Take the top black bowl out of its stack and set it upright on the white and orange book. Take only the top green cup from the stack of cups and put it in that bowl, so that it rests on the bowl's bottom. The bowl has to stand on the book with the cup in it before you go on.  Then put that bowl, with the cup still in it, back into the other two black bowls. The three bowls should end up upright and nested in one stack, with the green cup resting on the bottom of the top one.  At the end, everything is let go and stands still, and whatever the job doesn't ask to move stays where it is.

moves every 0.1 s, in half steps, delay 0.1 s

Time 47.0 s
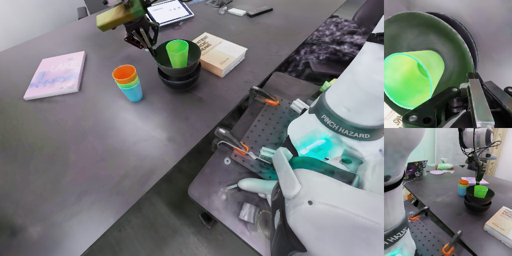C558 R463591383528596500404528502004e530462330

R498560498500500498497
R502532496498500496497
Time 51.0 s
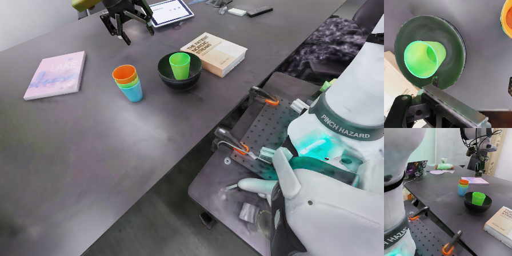C558 R456577383531595499405531502089e530462329

hold
hold
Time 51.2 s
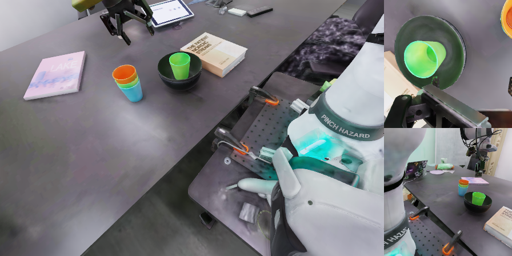C558 R456577383531595499405531502089e530462329

hold
hold
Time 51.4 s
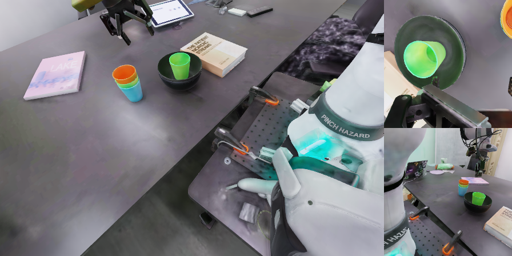C558 R456577383531595499405531502089e530462329

hold
hold
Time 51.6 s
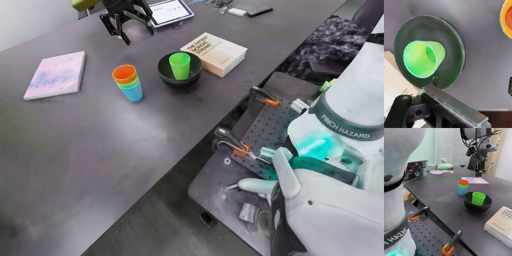C558 R455577383530595499405530502089e530462329

hold
hold
